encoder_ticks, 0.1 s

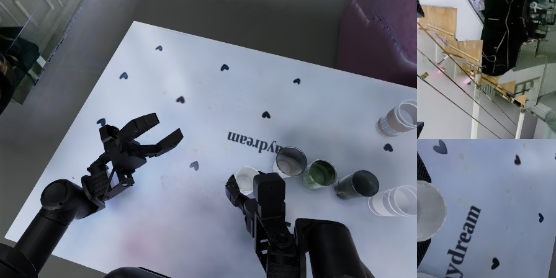R joints -5 -44 33 -149 -91 51 -69, 321 -60 112, 60 32 -74, 42 -91 -5, 64. L joints 27 25 6 -116 118 40 -23, 379 138 219, 66 -67 35, -16 34 93, 108. Camera 176 -2 776, 31 9 -95, 29 -96 0
1993,1546,2421,356,1014,2629,1264,64,2358,2335,2119,733,3391,2503,1782,108

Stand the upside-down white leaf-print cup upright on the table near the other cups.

2001,1547,2449,363,1069,2643,1276,23,2362,2338,2123,732,3394,2504,1781,108
